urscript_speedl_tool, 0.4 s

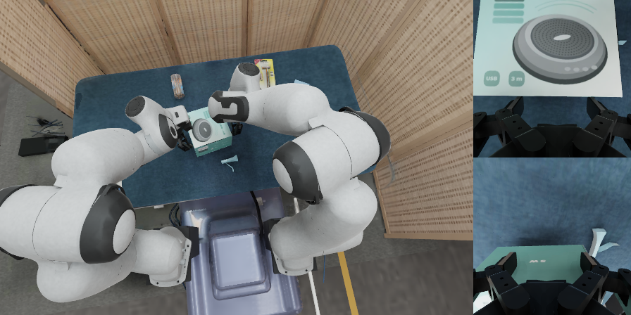R -37 955 444, -22 97 -13, 37 -5 -93, 85. L -210 938 382, 26 96 10, 36 0 -93, 85. Camera 1074, 0 95 30, 100 1 0

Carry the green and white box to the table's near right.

speedl(in_tool([0.132, 0.048, -0.039, 0.02, 0.01, 0.12]), a=5) # right
rq_move(0) # right
speedl(in_tool([0.134, 0.030, 0.040, -0.02, 0.01, 0.11]), a=5) # left
rq_move(0) # left
